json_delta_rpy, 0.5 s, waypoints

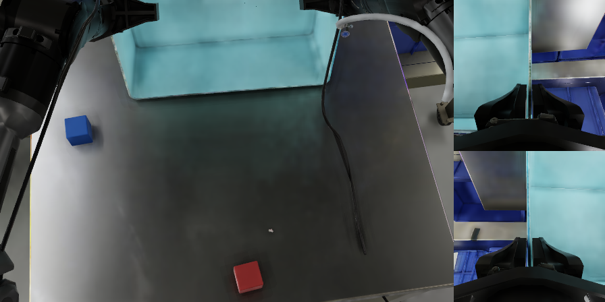R 507 -189 192, 63 4 -77, -4 100 2, 7. L 523 130 195, 65 -11 -75, 14 99 -2, 7. Camera 66 29 763, 38 -5 -92, -14 -99 0

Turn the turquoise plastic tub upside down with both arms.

{"right": {"position": {"x": -33.9, "y": -1.9, "z": 56.7}, "rotation": {"roll": 2.3, "pitch": -20.6, "yaw": 2.2}, "grip": 0.00}, "left": {"position": {"x": -30.7, "y": -19.0, "z": 59.1}, "rotation": {"roll": -4.8, "pitch": -20.6, "yaw": -4.0}, "grip": 0.00}}
